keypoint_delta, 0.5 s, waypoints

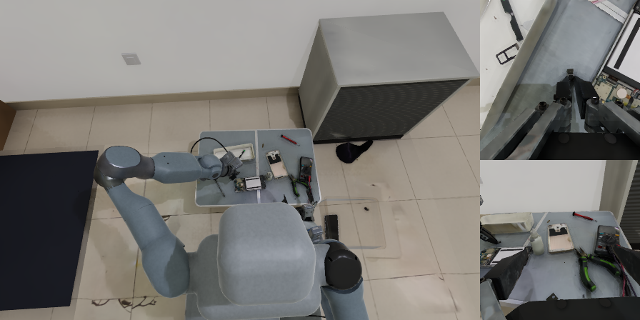R 232 1086 318, -18 29 94, 98 2 18, 101. L -28 1191 449, 34 91 24, 59 0 -81, 8. Camera 1202, -1 92 40, 100 1 0

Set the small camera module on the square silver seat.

L500471500495500507504500495
